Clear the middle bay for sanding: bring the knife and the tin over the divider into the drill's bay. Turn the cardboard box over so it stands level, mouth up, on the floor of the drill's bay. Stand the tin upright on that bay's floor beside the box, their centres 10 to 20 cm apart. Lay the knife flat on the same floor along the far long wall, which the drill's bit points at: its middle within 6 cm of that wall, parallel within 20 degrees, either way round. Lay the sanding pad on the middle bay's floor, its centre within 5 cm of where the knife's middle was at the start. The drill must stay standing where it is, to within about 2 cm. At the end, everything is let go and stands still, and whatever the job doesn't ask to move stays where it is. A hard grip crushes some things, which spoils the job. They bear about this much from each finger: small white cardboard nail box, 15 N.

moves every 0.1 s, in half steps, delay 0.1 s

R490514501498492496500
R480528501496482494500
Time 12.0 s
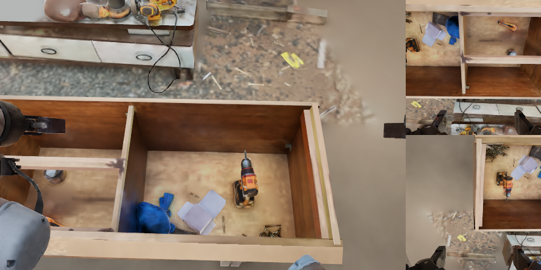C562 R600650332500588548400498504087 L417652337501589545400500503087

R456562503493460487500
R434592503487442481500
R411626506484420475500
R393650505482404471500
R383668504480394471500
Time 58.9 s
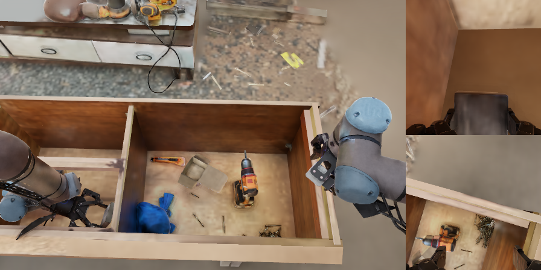C562 R578718334500600500523500403087 L418797326589541478517514597068

L520616505431468481490
L508614507439472490490
L489612507440476504490
L476610504441478514490
L454608501440484532490
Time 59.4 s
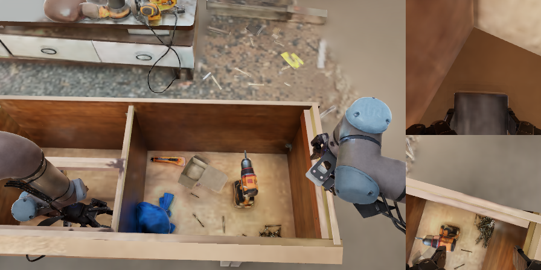C562 R578718334500600500523500403087 L420814327595525482504548588068

L434608497437488548490
L404606491439492566490
L379602487440494582490
L355594486452498591490
L336584489461500596490
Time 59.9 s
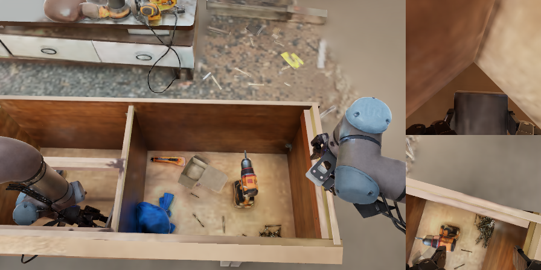C562 R578718334500600500523500403087 L411828326589539477487570570068

L322570492475502595490
L316560493483506593490
L316550495492508586490
L318542499498512580490
L329532502501514570490
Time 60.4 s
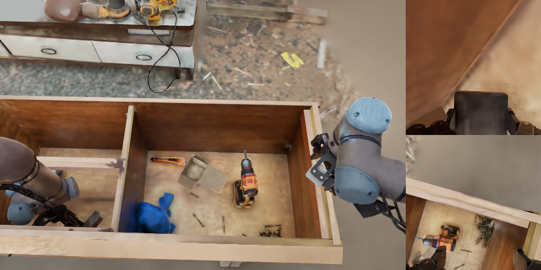C562 R578718334500600500523500403087 L384841324558574466452564560068

L343526503504514562490
L371518503505514548490
L398512503505512538490
L432508503504508524490
L460504501503504514490
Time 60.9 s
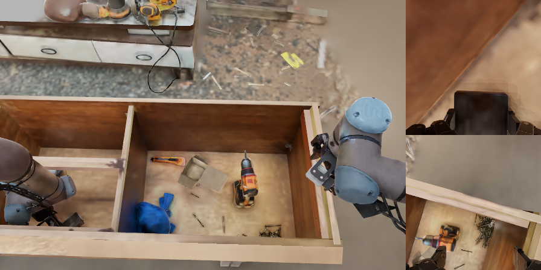C562 R578718334500600500523500403087 L362844324530589465439546564068

L478504500501502508520
L490502501500502504520
L496502500500500502520
L498502500500500500520
L500502500500500500520
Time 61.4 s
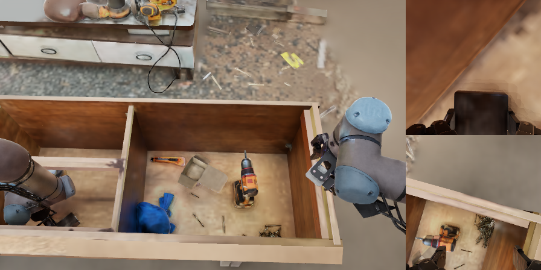C562 R578718334500600500523500403087 L358845325525590465438543566075

L502502500500500500505
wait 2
L511502509504498494500
L521500519509494489500
L539498545518488477500
L554496564524482468500
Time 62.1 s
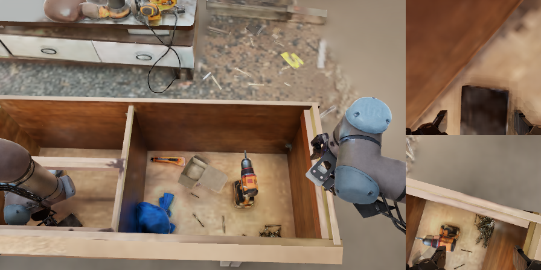C562 R578718334500600500523500403087 L359845326527590466438543566087

L570492589529474462500
L581490606533468458500
L588484624533458458500
L589480637533450460500
L584474648527434464500
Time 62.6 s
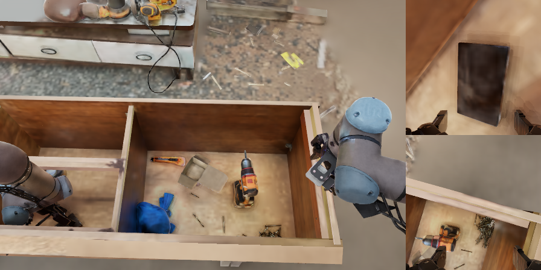C562 R578718334500600500523500403087 L369844339547587485437545563087

L579472656518424467500
L564470651508412470500
L550470646498406472500
L531470636488398471500
L515470627480392471500
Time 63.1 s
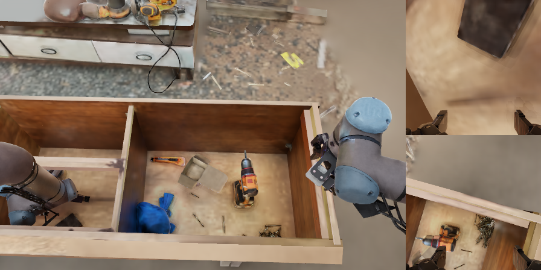C562 R578718334500600500523500403087 L380841362560578515423552538087

L498470616474386468500
L486472607468384464500
L473472596465382459500
L464472590465380455500
L454470581463380449500
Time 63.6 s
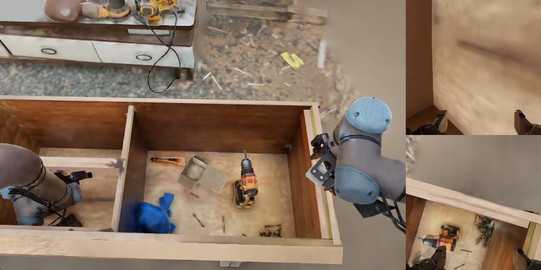C562 R578718334500600500523500403087 L379837379556573540427566483087

L447470574464378445500
L437468566464378441500
L430468559464376437500
L422468549467376433500
L417468542467374432500
